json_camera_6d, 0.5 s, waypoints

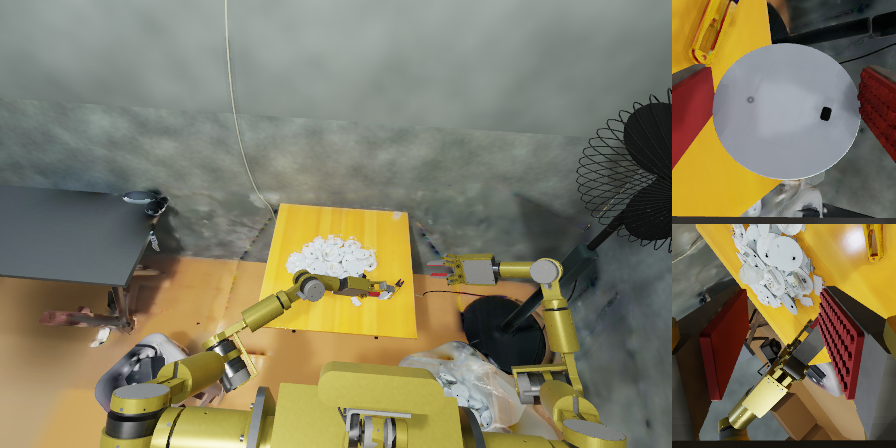R 332 155 1224, -76 8 64, 26 95 19, 35. L 178 246 1303, 81 21 54, 58 -37 -73, 67. Camera 1270, 3 -62 -78
{"right": {"position": [0.332, 0.155, 1.224], "rotation": [0.594, -0.312, 0.741, 0.257, 0.947, 0.192], "gripper": 0.035}, "left": {"position": [0.178, 0.246, 1.303], "rotation": [-0.049, -0.903, 0.426, 0.578, -0.374, -0.725], "gripper": 0.067}}

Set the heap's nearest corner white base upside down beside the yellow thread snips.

{"right": {"position": [0.336, 0.154, 1.224], "rotation": [0.597, -0.311, 0.739, 0.256, 0.948, 0.191], "gripper": 0.037}, "left": {"position": [0.211, 0.293, 1.303], "rotation": [0.440, -0.892, -0.106, 0.569, 0.368, -0.735], "gripper": 0.060}}
